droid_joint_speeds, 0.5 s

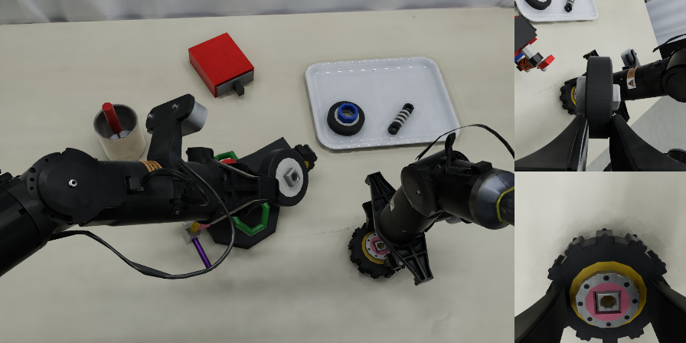R joints 24 95 -43 0 41 96, 239 -209 43, 3 0 -100, -96 -28 -2, 56. L joints -38 77 -52 -57 30 11, 229 -11 257, 28 -77 -57, -32 -64 70, 18. Camera -6 20 737, 47 -5 -88, -4 -100 4

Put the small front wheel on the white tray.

[-0.03, -0.37, -0.07, 0.20, 0.28, -0.19, 0.34, -0.34, 0.29, -0.16, 0.66, 0.00, -1.13, 0.96]
